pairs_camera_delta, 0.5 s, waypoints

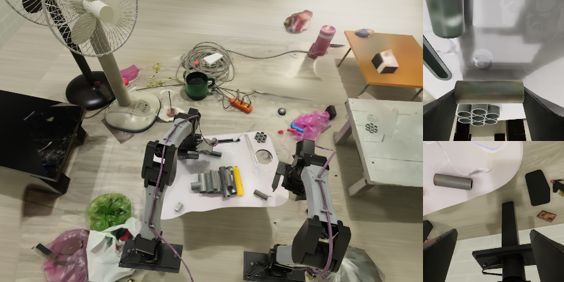R 287 200 904, 0 42 91, 92 35 -17, 86. L -137 50 1107, -2 53 85, -10 84 -53, 73. Camera 985, 2 -55 -84

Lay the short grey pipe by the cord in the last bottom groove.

R: rotation rx=-0.1 ry=+0.1 rz=+0.0 grip=+1 | L: position x=+46 y=-12 z=-79 rotation rx=+6.8 ry=+2.3 rz=-6.9 grip=-41
